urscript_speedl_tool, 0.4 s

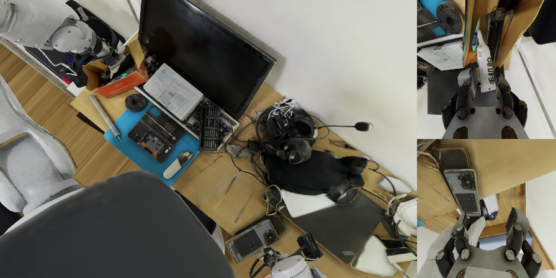R 188 918 -177, 0 100 0, 47 0 -89, 88. L -296 847 450, 23 96 18, -63 0 78, 31. Camera 1010, 0 98 21, 100 0 0

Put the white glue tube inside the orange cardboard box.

speedl(in_tool([0.000, 0.000, 0.000, 0.00, 0.00, 0.00]), a=5) # right
rq_move(68) # right
speedl(in_tool([0.019, -0.002, 0.058, 0.00, 0.00, 0.00]), a=5) # left
rq_move(203) # left
